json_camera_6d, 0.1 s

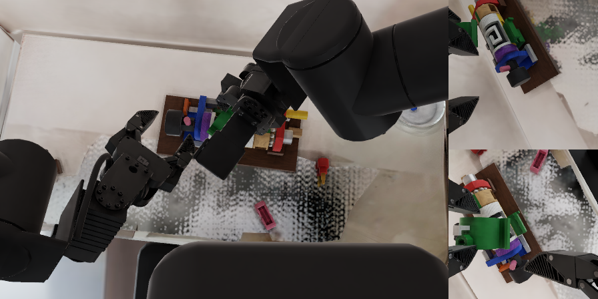R 22 -60 730, -13 11 99, -80 -60 -4, 44. L -86 -30 698, 23 -45 86, -81 -58 -9, 58. Camera 855, 0 -21 -98
{"right": {"position": [0.022, -0.060, 0.730], "rotation": [-0.591, 0.790, -0.164, -0.796, -0.604, -0.043], "gripper": 0.044}, "left": {"position": [-0.086, -0.030, 0.698], "rotation": [-0.540, 0.677, 0.500, -0.810, -0.579, -0.091], "gripper": 0.058}}

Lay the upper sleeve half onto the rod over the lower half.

{"right": {"position": [0.022, -0.060, 0.730], "rotation": [-0.591, 0.790, -0.163, -0.796, -0.604, -0.043], "gripper": 0.000}, "left": {"position": [-0.064, -0.012, 0.697], "rotation": [-0.520, 0.600, 0.608, -0.795, -0.600, -0.087], "gripper": 0.058}}
